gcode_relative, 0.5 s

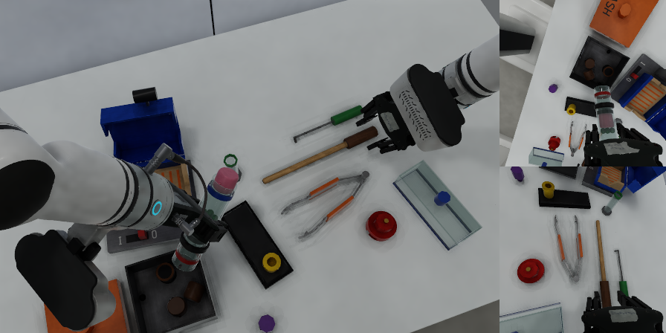R 432 -234 46, 23 32 -92, 95 12 28, 31. L 347 56 140, 9 -35 -93, 87 48 -10, 34. Camera 170 53 679, 38 -12 -92, -30 -95 0

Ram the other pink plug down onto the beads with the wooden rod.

T1 G91 G1 X7.8 Y9.6 Z-26.2 A0.2 B-0.1 C0.8 S5.4
T2 G91 G1 X0.0 Y0.0 Z0.0 A0.0 B0.0 C0.0 S19.6
